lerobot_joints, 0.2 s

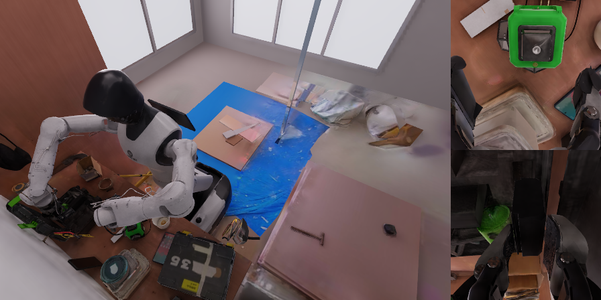R joints -151 61 133 -73 -16 -50 49, 520 -282 135, 7 -14 -99, 100 7 7, 28. L joints -26 -52 27 -103 30 -57 -28, 362 96 182, -13 -27 -95, -82 57 -4, 91. Camera 473 769 1278, -55 -34 -76, -53 85 0
{"right_j1.pos": -150.9, "right_j2.pos": 60.9, "right_j3.pos": 133.4, "right_j4.pos": -73.1, "right_j5.pos": -16.0, "right_j6.pos": -50.1, "right_j7.pos": 48.9, "right_grip.pos": 23, "left_j1.pos": -26.4, "left_j2.pos": -52.3, "left_j3.pos": 27.1, "left_j4.pos": -102.5, "left_j5.pos": 30.3, "left_j6.pos": -57.1, "left_j7.pos": -28.0, "left_grip.pos": 76}

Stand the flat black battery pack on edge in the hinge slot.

{"right_j1.pos": -150.9, "right_j2.pos": 60.9, "right_j3.pos": 133.4, "right_j4.pos": -73.1, "right_j5.pos": -15.9, "right_j6.pos": -50.1, "right_j7.pos": 48.9, "right_grip.pos": 0, "left_j1.pos": -30.7, "left_j2.pos": -54.6, "left_j3.pos": 32.3, "left_j4.pos": -101.6, "left_j5.pos": 31.2, "left_j6.pos": -57.3, "left_j7.pos": -24.2, "left_grip.pos": 76}
